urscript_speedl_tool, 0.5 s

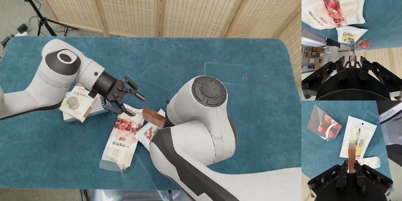R 60 679 187, -16 98 8, -48 0 -88, 17. L -52 668 244, 80 42 -43, 47 1 88, 55. Camera 844, 0 93 37, 100 0 0

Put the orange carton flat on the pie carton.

speedl(in_tool([0.000, 0.000, 0.000, 0.00, 0.00, 0.00]), a=5) # right
rq_move(254) # right
speedl(in_tool([0.001, 0.000, 0.060, 0.01, 0.00, 0.00]), a=5) # left
rq_move(225) # left
